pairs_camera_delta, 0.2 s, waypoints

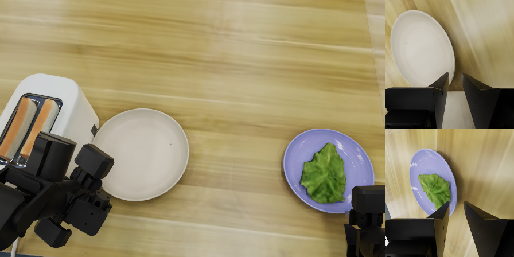R 306 181 653, -2 -16 99, 2 99 16, 23. L -197 127 668, 24 11 97, -52 85 4, 20. Camera 728, 0 -45 -89

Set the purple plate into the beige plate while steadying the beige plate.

R: position x=-1 y=-2 z=+13 rotation rx=-0.2 ry=-0.1 rz=+0.4 grip=+1 | L: position x=+4 y=+1 z=+12 rotation rx=-0.1 ry=-0.2 rz=+0.5
